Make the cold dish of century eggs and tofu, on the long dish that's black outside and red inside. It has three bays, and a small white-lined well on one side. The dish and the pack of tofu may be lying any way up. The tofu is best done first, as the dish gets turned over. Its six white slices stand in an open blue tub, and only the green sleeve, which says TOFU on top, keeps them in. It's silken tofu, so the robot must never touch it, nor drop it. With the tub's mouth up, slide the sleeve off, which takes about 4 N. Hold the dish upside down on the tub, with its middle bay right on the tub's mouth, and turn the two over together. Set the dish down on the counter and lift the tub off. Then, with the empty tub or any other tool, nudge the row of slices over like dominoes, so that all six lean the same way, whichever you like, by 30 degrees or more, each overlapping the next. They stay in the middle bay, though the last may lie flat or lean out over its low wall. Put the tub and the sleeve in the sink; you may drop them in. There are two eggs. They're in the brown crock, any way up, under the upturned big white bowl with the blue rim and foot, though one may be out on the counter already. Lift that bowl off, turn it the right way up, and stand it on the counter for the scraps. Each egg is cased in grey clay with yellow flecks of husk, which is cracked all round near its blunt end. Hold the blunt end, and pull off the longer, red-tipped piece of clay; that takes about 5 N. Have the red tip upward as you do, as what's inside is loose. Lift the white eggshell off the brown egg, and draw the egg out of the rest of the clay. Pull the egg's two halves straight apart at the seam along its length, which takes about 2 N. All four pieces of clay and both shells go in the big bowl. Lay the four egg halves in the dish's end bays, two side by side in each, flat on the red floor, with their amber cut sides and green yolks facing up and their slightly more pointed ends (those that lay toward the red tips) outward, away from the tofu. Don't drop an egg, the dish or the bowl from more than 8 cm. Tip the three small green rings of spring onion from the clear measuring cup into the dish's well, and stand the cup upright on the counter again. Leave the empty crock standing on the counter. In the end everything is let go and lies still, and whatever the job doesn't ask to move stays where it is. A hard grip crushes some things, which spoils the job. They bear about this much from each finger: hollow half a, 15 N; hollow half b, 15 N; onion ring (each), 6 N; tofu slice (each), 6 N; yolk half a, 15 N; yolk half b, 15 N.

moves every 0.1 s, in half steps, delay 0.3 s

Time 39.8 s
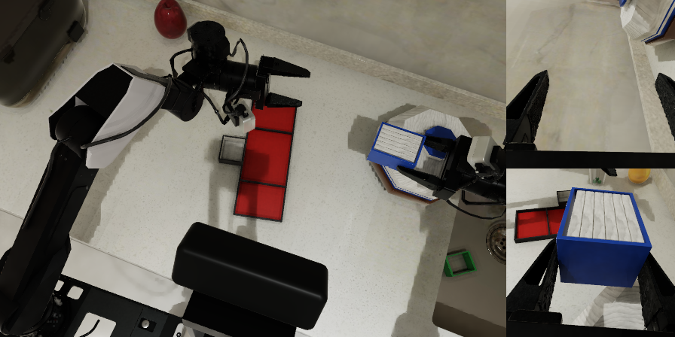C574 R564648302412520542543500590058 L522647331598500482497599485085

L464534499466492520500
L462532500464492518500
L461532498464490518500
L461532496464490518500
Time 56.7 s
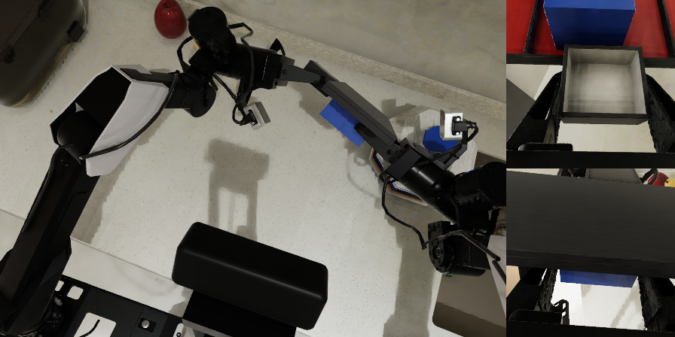C574 R537627306423495564531584544058 L527625323593484467530585543058

R484502495470500518490 L482518496469502521490
R484502495471500520490 L481518494468500519490
R484502495473500520490 L481516494468500519490
R484504497470498518490 L479518494468500519490
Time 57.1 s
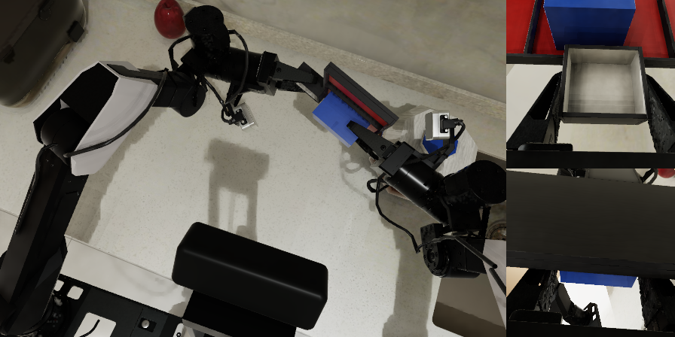C574 R534628305424498564519595525058 L524629323595490469517596524058

R484504497470498518490 L478518492470498518490
R485500499470498518490 L478516492470498518490
R483500499472496518490 L478514491468498519490
R485500501472496518490 L476514491470496518490
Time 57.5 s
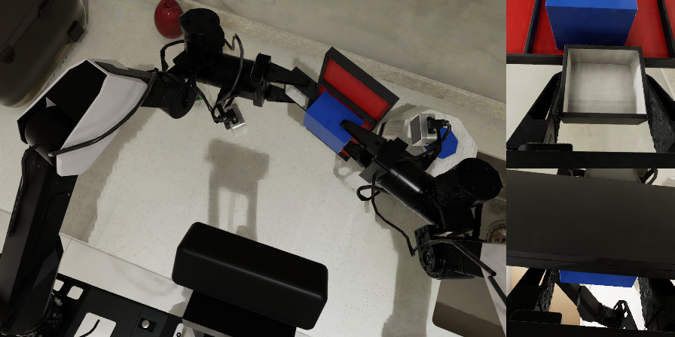C574 R531630304423502564506600503058 L521633322596497472504600502058

R485500501470496518490 L476514491470496516490
R485502501470496518490 L475514489468496517490
R485502501470494516490 L475514489468496517490
R485502501470494516490 L477512487468496517490
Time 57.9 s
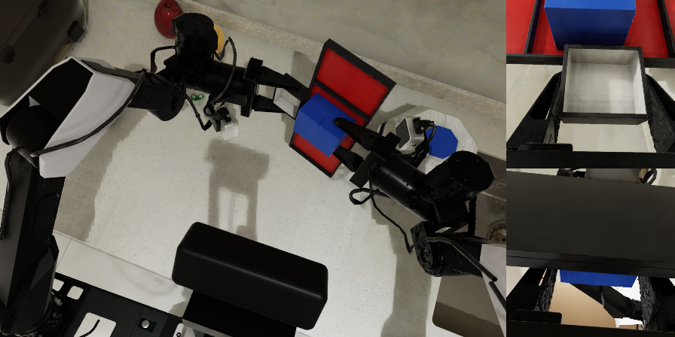C574 R528631304421506562493598482058 L517637321597504475491598481058

R486502503470494518490 L477512487470496516490
R486504503472492518490 L474510485470494516490
R486508503470492516490 L474510485468492517490
R484512503467492515490 L474510485467494515490
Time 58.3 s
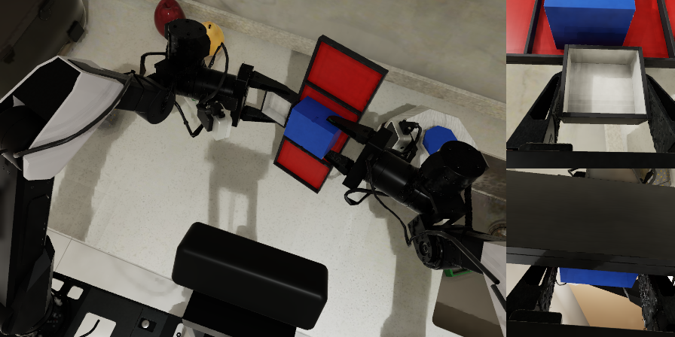C574 R525632304419510557482590460058 L512640319597510477481589459058

R484512503467490515490 L475510483469494515490
R484512503468490517490 L475508483469492515490
R487514504468490517490 L475508483467492515490
R486516503467490515490 L475506481469492515490
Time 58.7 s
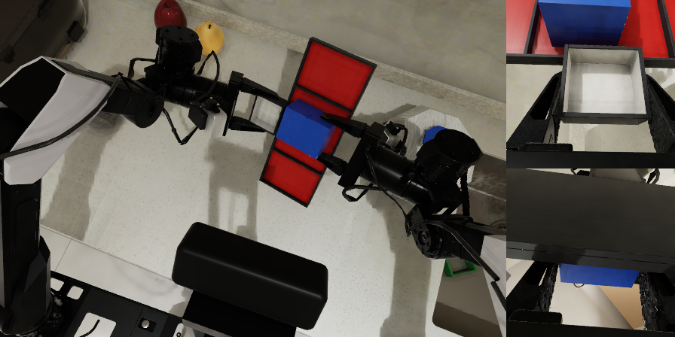C574 R522633305414511550476577441058 L507643317596517479474575439058

R485518505467488515490 L475506481469490515490
R485516505467488515490 L475504481468490513490
R485518505467488515490 L475502481468490513490
R487520504465488514490 L477502480468490513490
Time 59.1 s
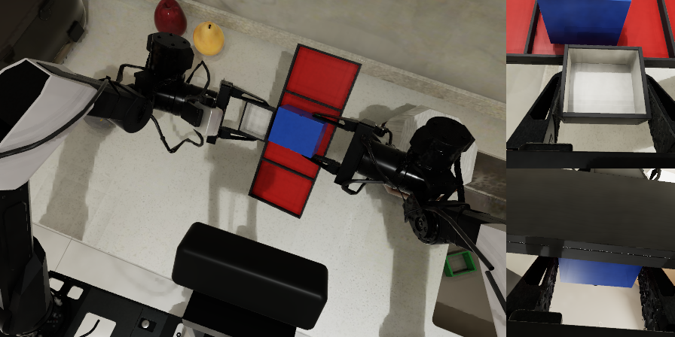C574 R519634305410511541472559424058 L503645314595524482471556422058

R485522505465486514490 L477502480468490513490
R485522505466486513490 L478500480470488512490
R485524505468488513490 L479498482472488511490
R491520503477492508490 L487496485483494506490
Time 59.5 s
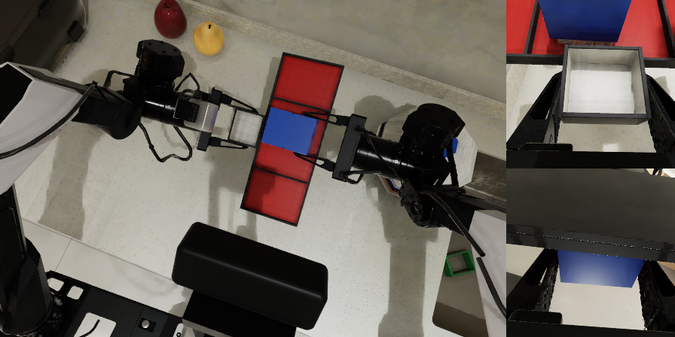C574 R517635305405509531475538411058 L498647311594530484474534409058

R492520503481492506490 L489494487485496505490
R492518503477490508490 L489496487481494506490
R491516503478490509490 L487494487481492506490
R491520503477492508490 L487494487482492504490
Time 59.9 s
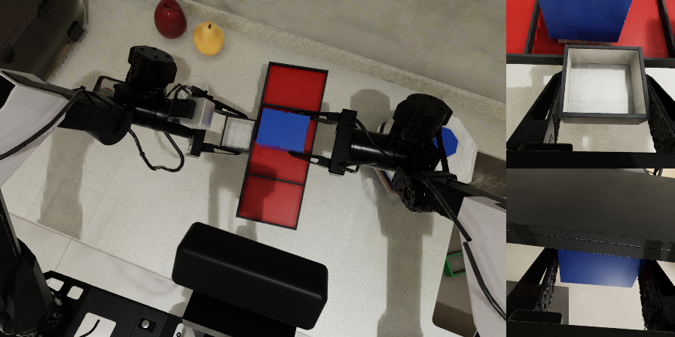C574 R514637306403507523479521405058 L495648309593535486480516403058

R490522501477490508490 L489494487482494504490
R492518501481492506490 L492494490489496504490
R494516502487496504490 L496494493492496503490
R496514499492498503490 L498492494
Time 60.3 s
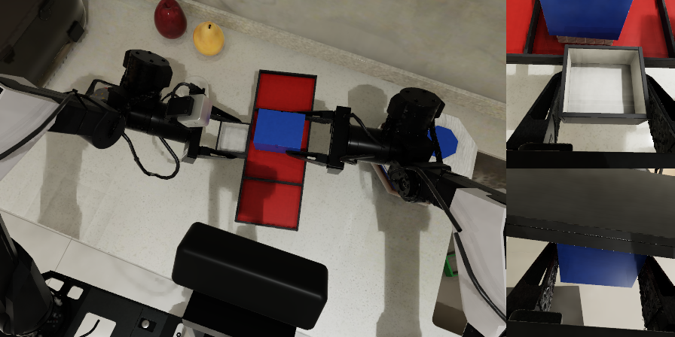C574 R513637307401504516484508402058 L492648307591539487485502401058

R497510499 L499492496
R499508498 L499492498
R499508498 L501494497
R499508498 L501494496
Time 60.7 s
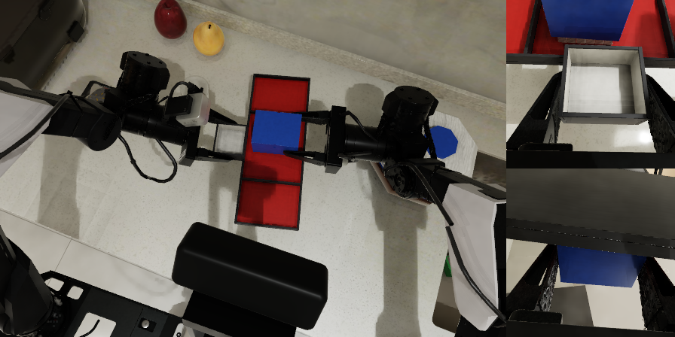C574 R512639307401502513487502401058 L491649306591541489489497401058

R499508498 L501494497
R499506498 L499496498
L500496500
hold
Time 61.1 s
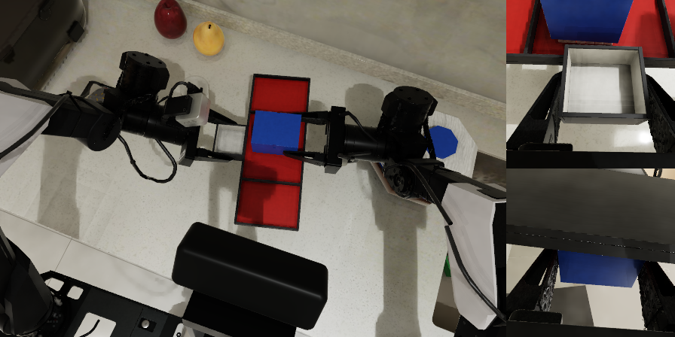C574 R512639307401502513487501401058 L491648306591540488488497401058

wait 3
R500502500
R500504500
R500506500
R502506499
R502504499498500501525
R502502499500500500525
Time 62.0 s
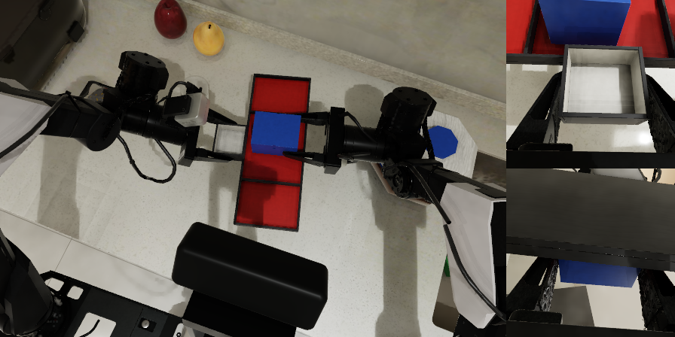C574 R512640307401502513487501401058 L491648306591540488488497401058

R503502501499500498517
hold
hold
hold
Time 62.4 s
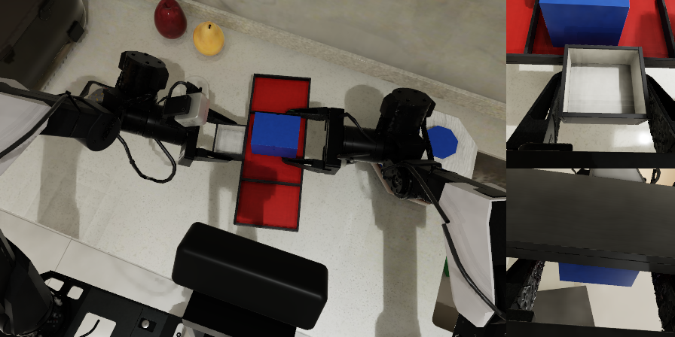C574 R512640307401502513487500401080 L491648306591540488488497401058

hold
hold
hold
R508500499
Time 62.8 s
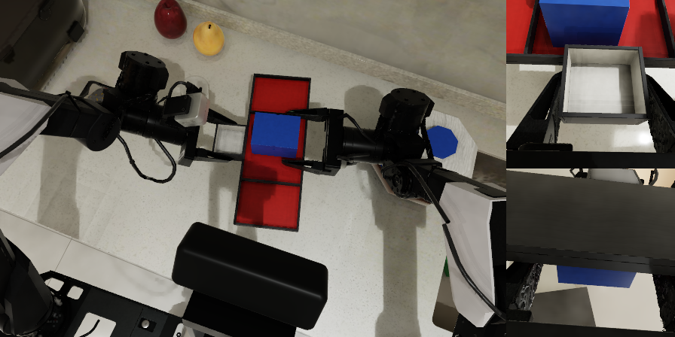C574 R512641307401502512488499401080 L491648306591540488488497401058

R516500499
R537500496 L501508504
R551498496 L502518506
R556500498501502497500 L502540512501502502490
